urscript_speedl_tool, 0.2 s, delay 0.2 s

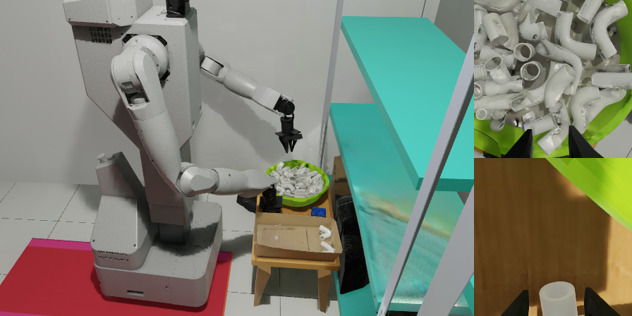R 167 1323 1479, 16 97 20, 98 -14 -13, 36. L 248 1110 1690, 11 96 -25, -93 1 -37, 24. Base. Camera 1350, 0 56 83, 100 0 0

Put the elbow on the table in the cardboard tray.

speedl(in_tool([0.000, 0.010, 0.002, -0.04, 0.01, -0.01]), a=5) # right
rq_move(255) # right
speedl(in_tool([0.000, 0.000, 0.000, 0.00, 0.00, 0.00]), a=5) # left
rq_move(188) # left
set_base([0.000, 0.000, 0.00])
